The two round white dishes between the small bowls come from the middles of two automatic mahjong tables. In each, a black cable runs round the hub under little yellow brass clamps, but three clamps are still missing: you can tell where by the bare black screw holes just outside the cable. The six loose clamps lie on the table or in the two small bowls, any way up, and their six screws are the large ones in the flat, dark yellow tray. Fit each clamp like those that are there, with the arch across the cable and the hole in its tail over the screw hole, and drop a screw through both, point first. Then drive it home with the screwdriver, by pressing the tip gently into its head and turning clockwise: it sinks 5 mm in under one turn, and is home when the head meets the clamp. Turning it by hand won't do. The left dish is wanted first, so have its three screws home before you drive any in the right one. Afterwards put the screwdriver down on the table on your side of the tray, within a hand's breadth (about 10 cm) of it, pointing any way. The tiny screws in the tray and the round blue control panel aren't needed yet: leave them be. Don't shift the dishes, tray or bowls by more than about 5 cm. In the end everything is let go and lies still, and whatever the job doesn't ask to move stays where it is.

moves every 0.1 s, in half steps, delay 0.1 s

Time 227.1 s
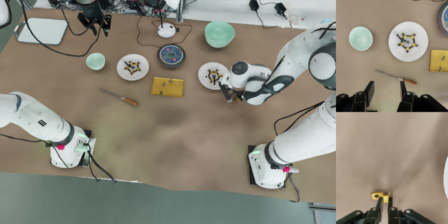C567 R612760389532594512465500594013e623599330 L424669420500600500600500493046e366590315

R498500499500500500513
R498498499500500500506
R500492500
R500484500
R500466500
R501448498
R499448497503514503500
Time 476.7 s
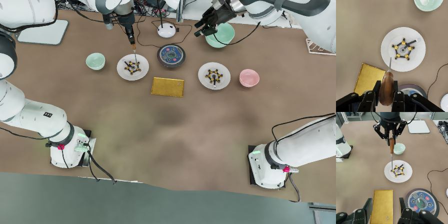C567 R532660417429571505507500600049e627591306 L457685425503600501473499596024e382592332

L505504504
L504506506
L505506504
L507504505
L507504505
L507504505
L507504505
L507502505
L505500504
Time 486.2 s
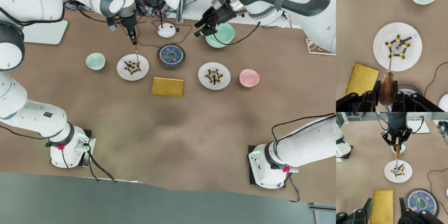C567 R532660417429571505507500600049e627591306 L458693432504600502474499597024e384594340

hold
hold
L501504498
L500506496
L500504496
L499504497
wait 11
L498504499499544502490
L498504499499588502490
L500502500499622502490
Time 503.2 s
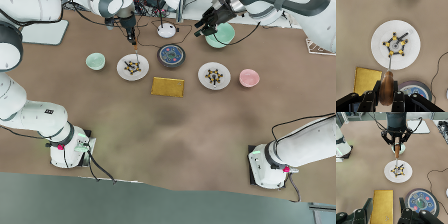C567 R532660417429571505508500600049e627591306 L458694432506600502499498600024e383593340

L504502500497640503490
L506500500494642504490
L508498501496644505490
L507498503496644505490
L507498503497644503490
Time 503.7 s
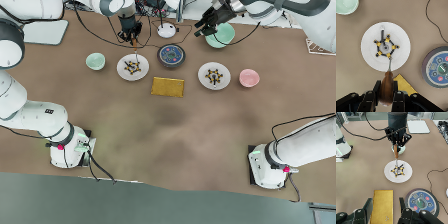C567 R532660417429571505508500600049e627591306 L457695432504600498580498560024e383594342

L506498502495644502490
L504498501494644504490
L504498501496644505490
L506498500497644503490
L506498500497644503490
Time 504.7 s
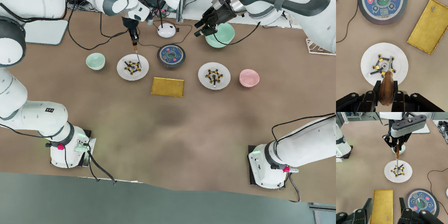C567 R532660417429571505508500600049e627591306 L458695432497600500528501404024e384595344

L500502500497644501490
L500502500499644502490
L500502500500644500490
L501502498502644501490
L499502497502644501490
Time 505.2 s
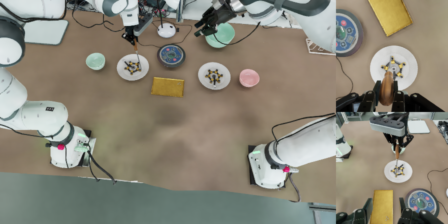C567 R532660417429571505508500600049e627591306 L458695433498600501437500422024e383595344

L497500497502644501490
L496496494502642501490
L496494494502644501490
L497494492500644500490
L495494492500600500490
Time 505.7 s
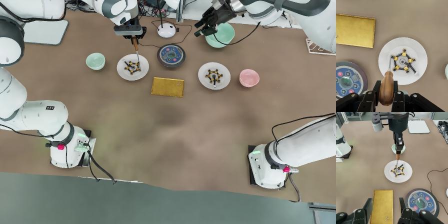C567 R532660417429571505508500600049e627591306 L459696433500600503400500507024e383595344

L490494494500556500490
L489494496500522500490
L491494496500508500490
L491494496
L491494496
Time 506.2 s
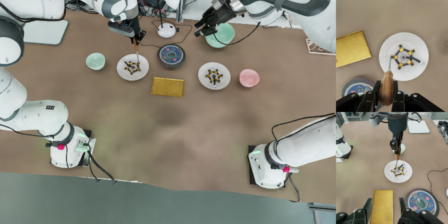C567 R532660417429571505508500600049e627591306 L459696433501600502408500539024e383595344

L491494496
L493492497
L495492496
L498494495
L501496496
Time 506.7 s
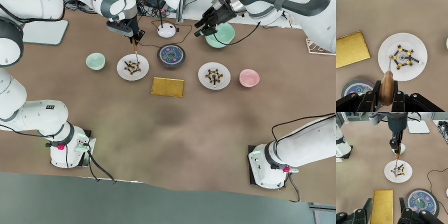C567 R532660417429571505508500600049e627591306 L458695433501600502408500539024e382594343

L504500495
L506502496
L506504496
L505504498
L504504500
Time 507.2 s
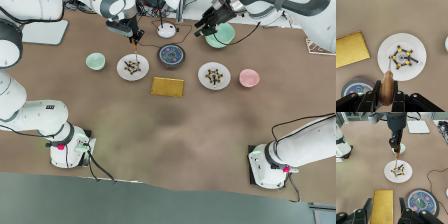C567 R532660417429571505508500600049e627591306 L457695432501600503408500539024e382594342

L506502500
L506502500
L506502500
L506490500
L506478500
L504454501
L502432501
L497436490502500501490
L493450480504500501490
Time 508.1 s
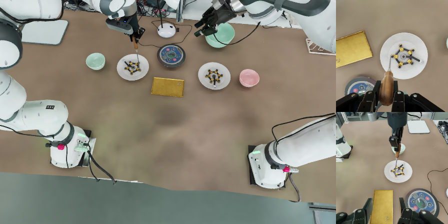C567 R532660417429571505508500600049e627591306 L459691433503600502408501539024e383594341

L489468472505500504490
L484482468505500504490
L482490468505500504490
L483492472505500504490
L484492475507500503490
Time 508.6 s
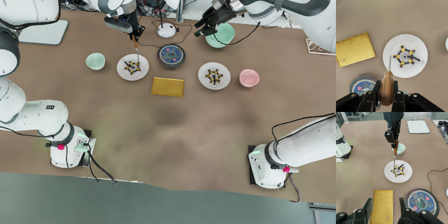C567 R532660417429571505508500600049e627591306 L459686429503600504408501539024e383592335

L486492480507500503490
L488494487506456502490
L488494493506412502490
L491496496506382502490
L492496499505402504490
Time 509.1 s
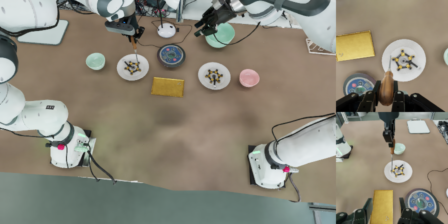C567 R532660417429571505508500600049e627591306 L459685426502600506401501517024e384592330

L489496502504394506490
L483496504502386507490
L483496506502408507490
L486494510500398506490
L489494511500382506490
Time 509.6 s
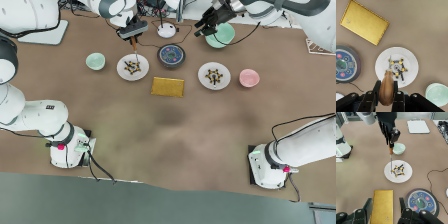C567 R532660417429571505508500600049e627591306 L458686424498600506412501452024e384592330

L492494514500362506490
L499496515498354506490
L501498515497350503490
L502500516497348503490
L502502518497346503490
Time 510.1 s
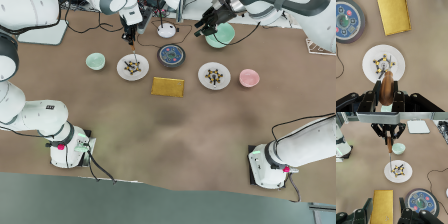C567 R532660417429571505508500600049e627591306 L457685423494600501479500402024e384592333

L502502516497348503490
L501500515497348503490
L499500513497348503490
L501498509495350502490
L504498506494350500490
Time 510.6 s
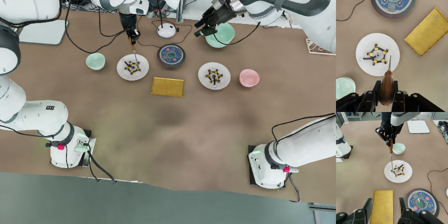C567 R532660417429571505508500600049e627591306 L457685424496600496569500428024e383593337

L504498506494350500490
L504498506496350500490
L503498508497350501490
L503498508498348499490
L502498507500348500490
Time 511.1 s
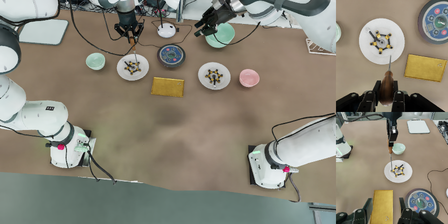C567 R532660417429571505508500600049e627591306 L458685424503600492599499516024e383593337

L496500505501348503490
L490498503503348503490
L489496500503348503490
L487494499503348503490
L485494499503348503490
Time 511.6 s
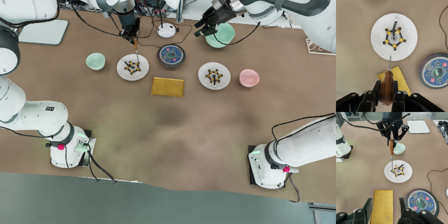C567 R532660417429571505508500600049e627591306 L459686426508600496542500591024e383592335

L485494499503348503490
L487496499504394501490
L487496499504438501490
L489496500504470501490
L489496502504482501490
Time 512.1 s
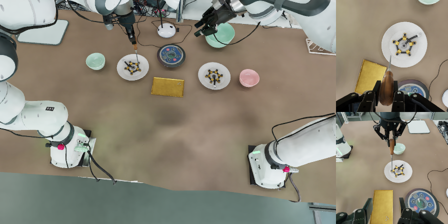C567 R532660417429571505507500600049e627591306 L459685425508600501474501597024e383592331

L490496503504488501490
L490498503504490501490
L491498501504494501490
L494498500
L496498499
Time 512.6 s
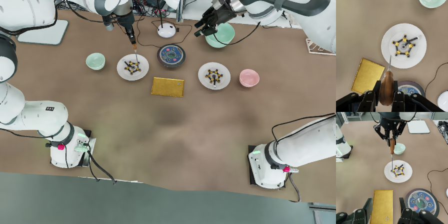C567 R532660417429571505507500600049e627591306 L458685426508600503469500595024e383591330

hold
hold
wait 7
L502506516
L502512529
L504518540
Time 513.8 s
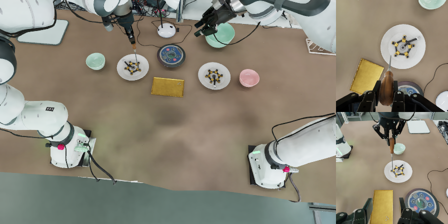C567 R532660417429571505507500600049e627591306 L457685426507600504468498595024e383591329

L507522543
L512520541
L513520533494500498490
L514520525
L513514518
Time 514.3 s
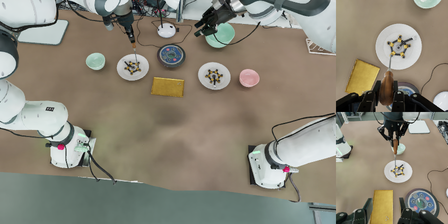C567 R532660417429571505507500600049e627591306 L457688430507600504469498595024e383592333

L511514515
L510514514
L510514512
L510516512
L509516510
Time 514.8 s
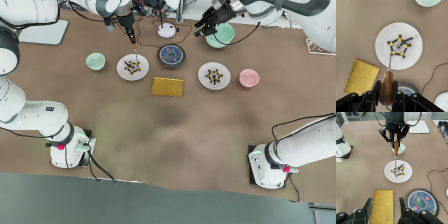C567 R532660417429571505507500600049e627591306 L457690431507600504469499595024e383592335

L509518510
L508514507
L508512507
L508510507
L508508507
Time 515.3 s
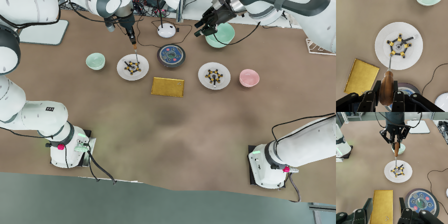C567 R532660417429571505507500600049e627591306 L457691431507600503469499595024e383593337

L508508507
L508508507
L508506507
L507504505
L507500505
L505496504
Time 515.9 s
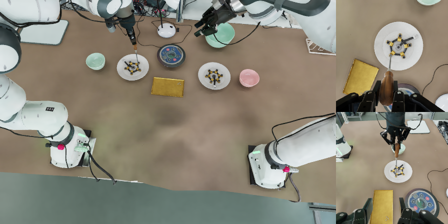C567 R532660417429571505507500600049e627591306 L458693432507600503468499595024e383593338

L504494501
L503496499
hold
L497500497
L497500497
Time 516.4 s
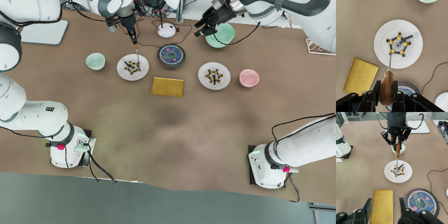C567 R532660417429571505507500600049e627591306 L459692432508600503468499595024e383593339

L494500498
L494500498
L494500498
L494500498
L496500499
L496500499
hold
hold
hold
hold
hold
hold
L500500500
L500504500
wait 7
L500506500
L500508500
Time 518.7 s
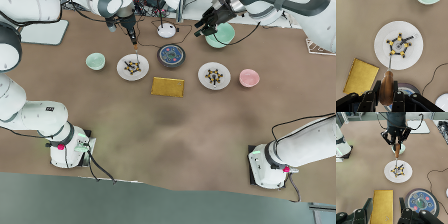C567 R532660417429571505507500600049e627591306 L458693432507600503468500595024e383593339

L502506501
L501504503
L503502503
L503500503
L503500503
L503500503
L503500503
L503502503
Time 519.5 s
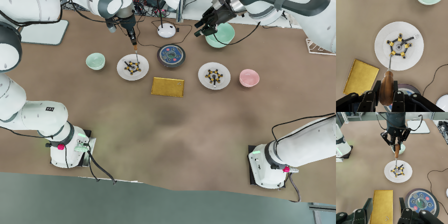C567 R532660417429571505507500600049e627591306 L458693432507600502469500595024e383593339

hold
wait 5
L500502500
L500504500
hold
hold
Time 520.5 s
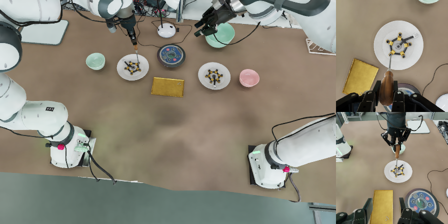C567 R532660417429571505507500600049e627591306 L458694432507600503469500595024e383593339

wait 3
L500502500
L500506500
L500506500
L501504498
hold
hold
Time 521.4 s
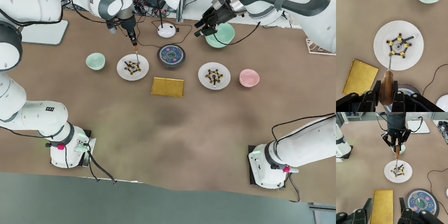C567 R532660417429571505507500600049e627591306 L458695432507600503468500595024e383593339

hold
hold
L502502501
L500506500
L500506500
L500506500
L500504500
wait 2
L500506500
L500510500
L500510500
L500510500
L500508500
L500508500
L500508500
L500508500
L499508502
L497508501
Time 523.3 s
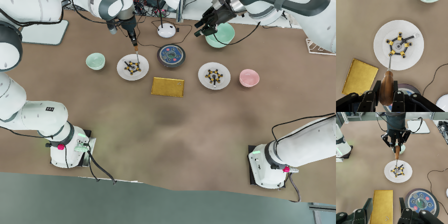C567 R532660417429571505507500600049e627591306 L458695432507600503468499595024e383593340

L498508499
L498508499
L498508499
L498508499
L498508499
L498508499499544502490
L498508499499588502490
L496508500497624501490
L495508502497640503490
L495508502494646504490
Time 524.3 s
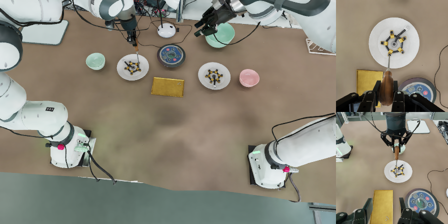C567 R532660417429571505507500600049e627591306 L459695432507600502510497599024e383594340

L495508502494648504490
L496508500494648504490
L496508500494650504490
L496508499492650503490
L497510497492650503490
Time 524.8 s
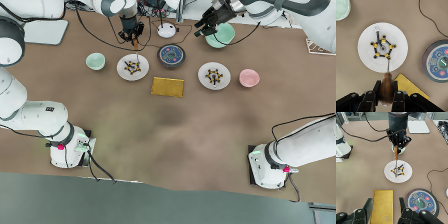C567 R532660417429571505507500600049e627591306 L458696432503600499587498550023e383595344

L496508494492648503490
L495508492492648503490
L494508489492648505490
L492508488492650505490
L492508486492650505490
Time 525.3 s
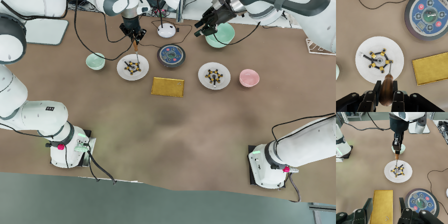C567 R532660417429571505507500600049e627591306 L459696433499600500591501457023e383596347

L489508489492650505490
L484510492492648505490
L481510495493648506490
L478510496495648507490
L477510498496648505490
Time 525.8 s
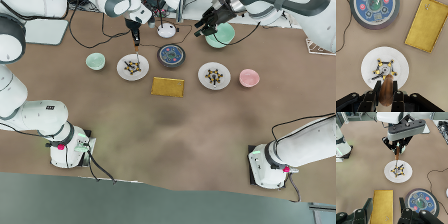C567 R532660417429571505507500600049e627591306 L461696432498600501516501401023e383596347

L477510498498648506490
L479510498499648504490
L481512499499648502490
L482512495499648502490
L484512492499648502490
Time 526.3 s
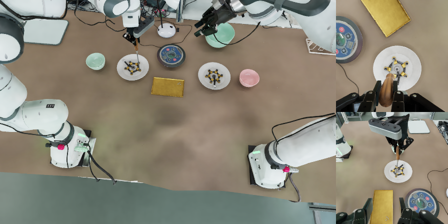C567 R532660417429571505507500600049e627591306 L460696433498600503428500430023e382596347

L485512488501648503490
L486512486501650503490
L487512484500650500490
L485510484499604502490
L482510480497560501490
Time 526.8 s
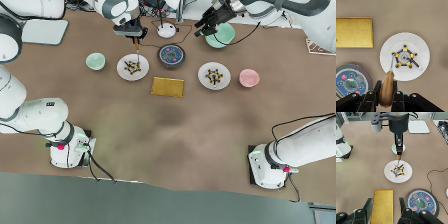C567 R532660417429571505507500600049e627591306 L460696435501600506401500516022e381595346

L480510475495528502490
L478510474495514502490
L478510474493508502490
L477510476493506502490
L475510475492504503490
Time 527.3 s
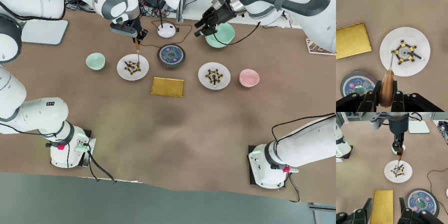C567 R532660417429571505507500600049e627591306 L461697435502600507406500533022e381595346

L475510475492504503490
L475510475492504503490
L475510475492504503490
L475510475492504503490
L475510475492504503490
L475510475492504503490
L475498475492504503490
L475486475492504503490
L475462475492504503490
L478438474492504503490
L487432472494490510490
L501430470495476519490
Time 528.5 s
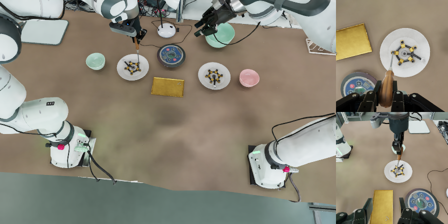C567 R532660417429571505507500600049e627591306 L460695435502600505406500533022e381595346

L525432467497462520490
L546436468497454518490
L568444468495452509490
L577450472492450499490
L580454477489452489490
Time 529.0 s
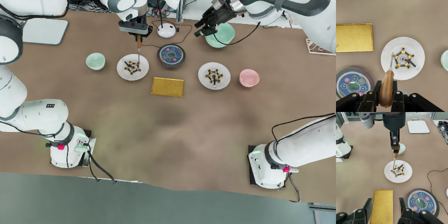C567 R532660417429571505507500600049e627591306 L467687429492600506401492508022e383596347

L579456479489452483490
L574456479490456477490
L574454475487458472490
L572454474488462465490
L568454473486464463490
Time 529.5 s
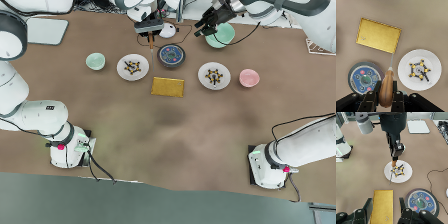C567 R532660417429571505507500600049e627591306 L482683426504600501402504479022e385598352

L559456473487466461490
L547460473487466461490
L533464474489468462490
L525464475489470462490
L516466476491472462490
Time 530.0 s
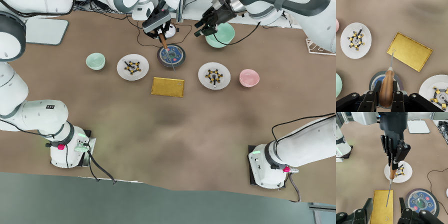C567 R532660417429571505507500600049e627591306 L496680423532595495414527457022e384597350

L513468477492476460490
L507472481492480460490
L505474482493480461490
L503476486492482460490
L503476486492484459490
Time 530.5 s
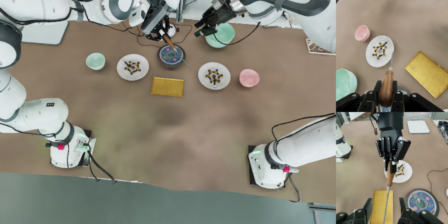C567 R532660417429571505507500600049e627591306 L502678421559581493433543440022e383594343

L500476489467456475490
L497476492442428491490
R479520505503496497500 L498472493427416500490
R459538508508492497500 L502466494426418502490
R444552513510490495500 L503466493435428503490
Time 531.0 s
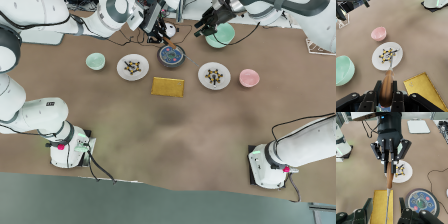C567 R532661417430571505507500600049e626591306 L502679420569572493465525410022e383593339

R449546517510492497500 L501466492455450500490
R450538519509492499500 L501468492463458501490
R455526521509494499500 L502466490468462501490
R457516522508494501500 L504466491470464499490
R461512519508496501500 L504466491475470499490
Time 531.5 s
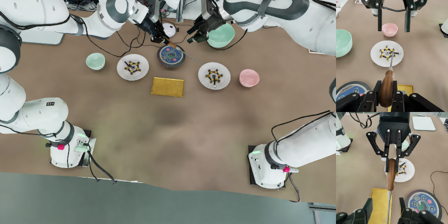C567 R525670417432573504502496600049e623592311 L502679420569572493497493400022e383593339

R463508518507496503500 L504468491479476498490
R468506518507496503500 L504468491484480498490
R468504516507496503500 L504466491485482499490
R470504516506496502500 L504466491488482498490
R468504516506498502500 L504466491488482498490
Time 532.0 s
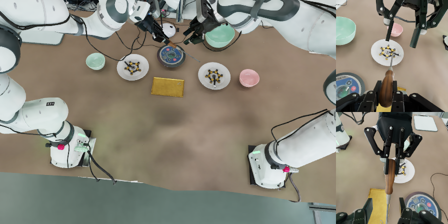C567 R521673418432574504499493600049e620593314 L502679420569572493512479403022e383593339

R470504516506498502500 L504466491490486498490
R475500514505498504500 L504466491463458501490
R480496514 L504466491435430503490
R482494513 L504466491414408506490
R484490513 L504466491405400507490
